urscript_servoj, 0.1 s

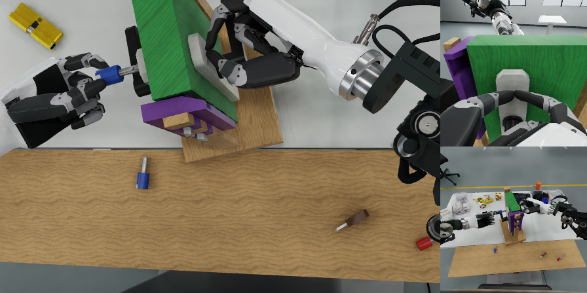R joints 47 -18 41 62 -52 28 6, 451 -6 287, -33 93 -16, 94 33 0, 0, tips -4 126 200, -3 147 204, -13 120 143, -34 125 144, -52 130 146. L joints -31 46 -45 -106 -2 14 23, 414 100 299, 27 -95 18, 72 7 -69, 18, tips 11 117 205, 12 155 209, 20 119 144, 41 125 145, 59 131 146. Camera 317 -162 859, 6 22 -97, 12 -97 -21
servoj([0.8250, -0.3096, 0.7186, 1.0887, -0.9090, 0.4849, 0.0979]) # right
rq_move(255) # right
set_thumb([-0.004, 0.126, 0.200]) # right
set_index([-0.003, 0.147, 0.204]) # right
set_middle([-0.013, 0.120, 0.143]) # right
set_ring([-0.034, 0.125, 0.144]) # right
set_little([-0.052, 0.130, 0.146]) # right
servoj([-0.5419, 0.8065, -0.7769, -1.8488, -0.0435, 0.2480, 0.3945]) # left
rq_move(212) # left
set_thumb([0.011, 0.117, 0.205]) # left
set_index([0.012, 0.155, 0.209]) # left
set_middle([0.020, 0.119, 0.144]) # left
set_ring([0.041, 0.125, 0.145]) # left
set_little([0.059, 0.131, 0.146]) # left

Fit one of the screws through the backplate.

servoj([-0.5515, 0.7954, -0.7708, -1.8479, -0.0386, 0.2637, 0.3997]) # left
rq_move(255) # left
set_index([0.012, 0.156, 0.209]) # left
